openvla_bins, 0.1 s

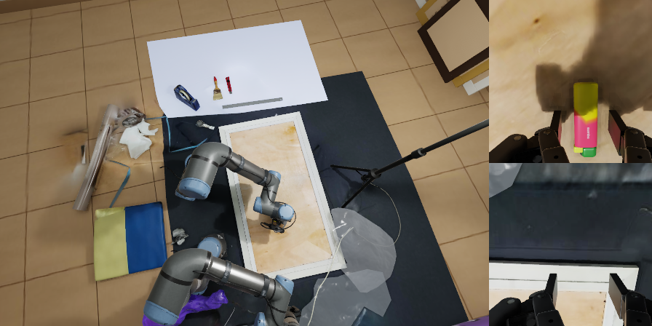R 178 699 1082, -3 20 98, -97 24 -8, 50. L 198 319 1355, 0 29 96, -93 -36 11, 46. Camera 1435, 0 -28 -96

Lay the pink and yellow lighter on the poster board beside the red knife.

128 128 128 128 128 128 145 128 128 128 128 128 128 134
